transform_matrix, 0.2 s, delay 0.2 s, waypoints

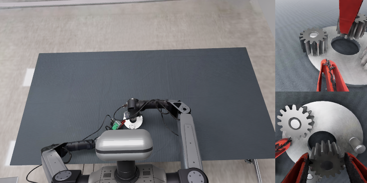R 377 -15 55, -1 1 -100, 29 -96 -1, 42. L 359 54 15, 66 -68 -31, -72 -69 -2, 0. Camera 74 -44 1205, 40 0 -92, -3 -100 -1
right matrix: 0.956 0.292 -0.007 0.377 0.292 -0.956 0.014 -0.015 -0.003 -0.015 -1.000 0.055; gripper: 0.042
left matrix: 0.200 -0.720 0.664 0.359 -0.237 -0.693 -0.681 0.054 0.951 -0.021 -0.309 0.015; gripper: 0.000

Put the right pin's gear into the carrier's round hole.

right matrix: 0.954 0.298 -0.004 0.376 0.298 -0.954 0.014 -0.011 0.000 -0.015 -1.000 0.052; gripper: 0.025
left matrix: 0.235 -0.716 0.658 0.355 -0.245 -0.698 -0.673 0.058 0.941 -0.003 -0.339 0.005
